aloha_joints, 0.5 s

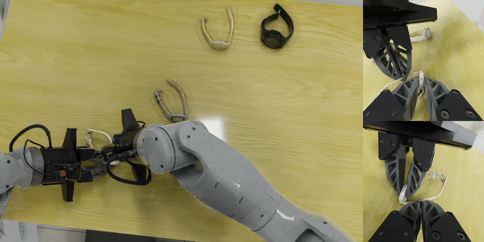R joints -74 -76 39 -109 -44 36 67, 306 126 35, 17 54 -82, 92 21 33, 0. L joints 115 -45 -91 -111 6 -16 -61, 272 146 24, 18 -77 -62, -94 6 -35, 8. Camera 89 -16 988, 28 1 -96, 2 -100 0
[2.013, -0.782, -1.581, -1.929, 0.104, -0.277, -1.069, 0.10, -1.289, -1.325, 0.674, -1.908, -0.770, 0.628, 1.169, 0.00]

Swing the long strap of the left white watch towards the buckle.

[2.012, -0.781, -1.579, -1.932, 0.101, -0.274, -1.071, 0.00, -1.291, -1.291, 0.699, -1.938, -0.749, 0.615, 1.184, 0.00]
